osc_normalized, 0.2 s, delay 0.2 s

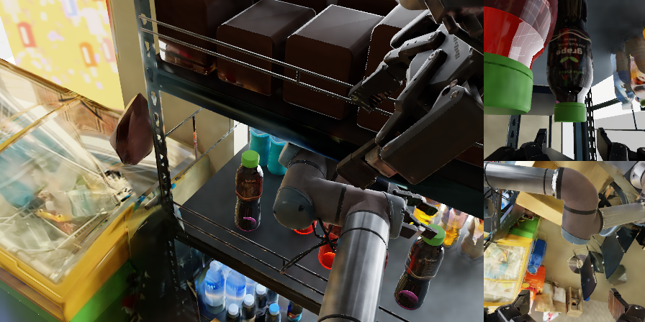R 255 -17 739, 49 34 -80, -61 79 -4, 88. L 383 -479 250, -76 -54 -37, 57 -82 1, 59. Camera 65 233 965, 61 -47 -63, -61 -79 0

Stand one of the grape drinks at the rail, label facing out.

[0.000, 0.000, 0.000, 0.000, 0.000, 0.000, -1.00, -0.001, -0.003, -0.001, 0.000, 0.000, 0.000, -0.35]
